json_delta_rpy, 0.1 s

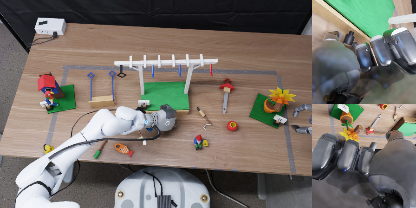R 398 -424 279, 12 52 -85, -95 30 4, 31, tips -47 -145 235, -43 -183 235, -20 -146 137, 1 -146 132, 19 -154 122. L 494 9 26, 64 5 -77, 7 -100 0, 37, tips -37 147 233, -35 192 234, -8 146 136, 12 148 131, 31 153 121. Camera 26 25 1133, 43 2 -90, 5 -100 0

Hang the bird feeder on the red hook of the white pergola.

{"right": {"position": {"x": 7.7, "y": 3.4, "z": -3.2}, "rotation": {"roll": 0.5, "pitch": -1.8, "yaw": -1.5}, "grip": 0.46, "thumb": {"thumb_x": -1.1, "thumb_y": 2.7, "thumb_z": 0.7}, "index": {"index_x": -1.2, "index_y": -3.1, "index_z": 0.8}}, "left": {"position": {"x": -8.7, "y": -0.5, "z": 9.4}, "grip": 0.41}}
